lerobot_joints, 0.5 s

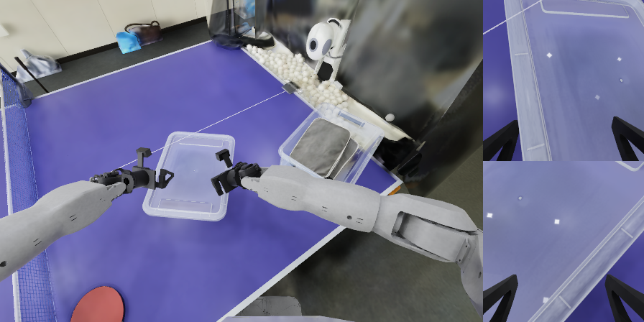R joints -45 -25 81 88 -80 -32 -27, 553 124 138, 40 47 -79, 61 -77 -16, 90. L joints 24 68 -58 -92 80 18 3, 570 361 145, 59 -39 -71, -31 -92 25, 90. Torso joints -171. Base. Head 0 56. Camera 159 59 859, 55 0 -84, 0 -100 0
{"right_j1.pos": -44.8, "right_j2.pos": -25.1, "right_j3.pos": 81.1, "right_j4.pos": 88.1, "right_j5.pos": -79.8, "right_j6.pos": -32.3, "right_j7.pos": -27.4, "right_grip.pos": 100, "left_j1.pos": 24.2, "left_j2.pos": 67.6, "left_j3.pos": -57.8, "left_j4.pos": -91.7, "left_j5.pos": 79.5, "left_j6.pos": 17.8, "left_j7.pos": 2.7, "left_grip.pos": 100, "t1.pos": -170.7, "forward.pos": 0.0, "left.pos": 0.0, "turn_left.pos": 0.0, "pan.pos": 0.0, "tilt.pos": 56.4}

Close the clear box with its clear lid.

{"right_j1.pos": -45.6, "right_j2.pos": -35.5, "right_j3.pos": 75.1, "right_j4.pos": 98.2, "right_j5.pos": -84.1, "right_j6.pos": -36.4, "right_j7.pos": -29.4, "right_grip.pos": 99, "left_j1.pos": 28.5, "left_j2.pos": 63.4, "left_j3.pos": -54.7, "left_j4.pos": -98.6, "left_j5.pos": 81.0, "left_j6.pos": 26.5, "left_j7.pos": -4.9, "left_grip.pos": 99, "t1.pos": -170.7, "forward.pos": 0.0, "left.pos": 0.0, "turn_left.pos": 0.0, "pan.pos": 0.0, "tilt.pos": 56.5}
